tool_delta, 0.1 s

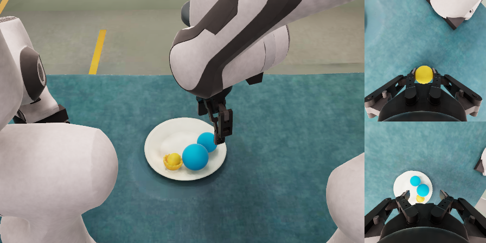R 60 571 525, 2 100 -3, 33 -4 -94, 85. L -301 668 502, 8 97 -22, -74 -9 -66, 42. Camera 705, 0 73 69, 100 0 0

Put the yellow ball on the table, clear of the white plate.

R490496509501501498500 L499500503500500500460
